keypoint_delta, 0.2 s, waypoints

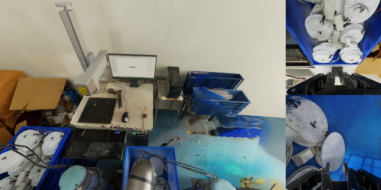R 95 1274 174, 52 61 60, 39 -80 46, 37. L -857 796 115, 4 64 77, -100 0 5, 13. Camera 952, 1 73 68, 100 -1 0

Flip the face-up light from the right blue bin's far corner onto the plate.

R493513506501499500498506497 L500527500514500499487500500
